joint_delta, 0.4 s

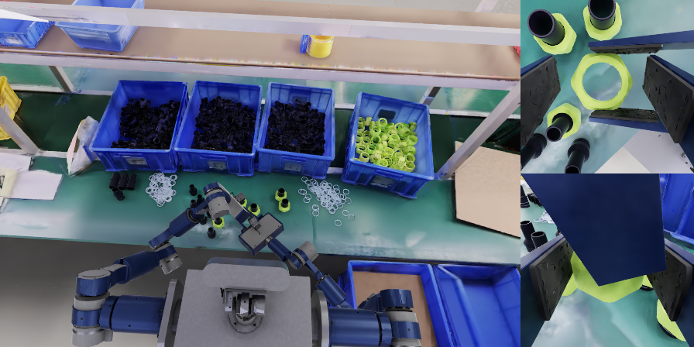R joints -86 84 46 -103 6 27 1, 435 61 107, 69 68 -26, 70 -71 0, 48. L joints -122 -104 144 -102 -14 112 -19, 441 63 133, 25 -24 -94, -70 -71 -1, 60. Camera -110 -19 1246, 55 1 -84, 5 -100 3

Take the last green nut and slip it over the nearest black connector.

R500500500500500500500494 L522512510511512469507501
